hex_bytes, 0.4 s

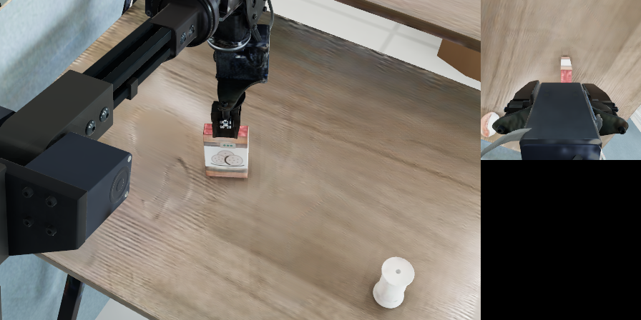R -12 487 429, 1 100 1, -7 1 -100, 50. Camera 595, 0 80 59, 100 0 0

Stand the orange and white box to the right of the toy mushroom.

7FC8199C37EE7FA800000
